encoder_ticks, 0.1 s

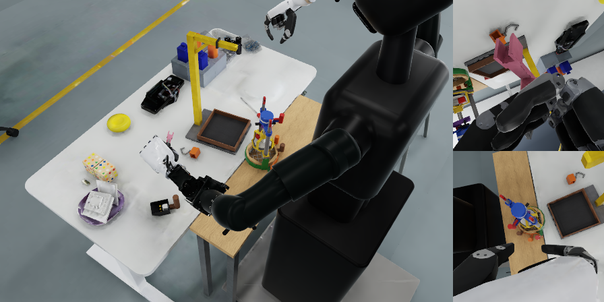R joints 150 -36 -39 101 1 13 -40, 378 -101 433, -12 48 -87, 98 -9 -19, 32, tips -15 118 192, -16 176 201, -26 128 150, -48 134 143, -69 139 137. L joints -39 47 -14 -71 69 33 -11, 501 293 186, 36 -81 -47, 90 16 41, 19, tips 57 135 191, 60 177 200, 60 135 146, 80 139 136, 101 145 128. Camera -145 775 1143, 40 -48 -78, -77 -64 0
3756,1634,1601,3202,2059,2197,1589,32,-15,118,192,-16,176,201,-26,128,150,-48,134,143,-69,139,137,1602,2588,1885,1238,2832,2425,1924,19,57,135,191,60,177,200,60,135,146,80,139,136,101,145,128

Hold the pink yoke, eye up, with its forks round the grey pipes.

3756,1634,1601,3202,2059,2197,1589,36,-15,118,192,-16,176,201,-26,128,150,-48,134,143,-69,139,137,1614,2593,1887,1210,2840,2439,1894,0,57,135,191,60,177,200,60,135,146,80,139,136,101,145,128
